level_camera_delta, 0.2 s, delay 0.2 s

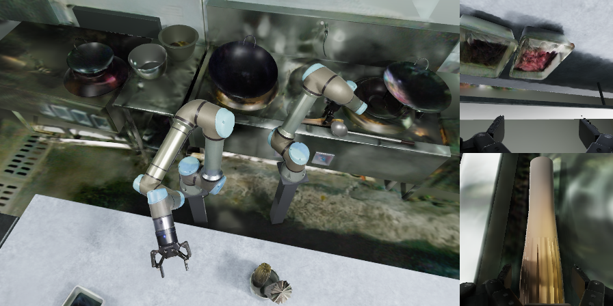R 660 1567 1347, -33 94 -11, 12 16 98, 73. L -205 1162 240, 25 46 -85, 97 -7 25, 87. Camera 1561, 0 83 56, 100 0 0

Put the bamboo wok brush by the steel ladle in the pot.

R493520498500500500459 L500500500500500500501
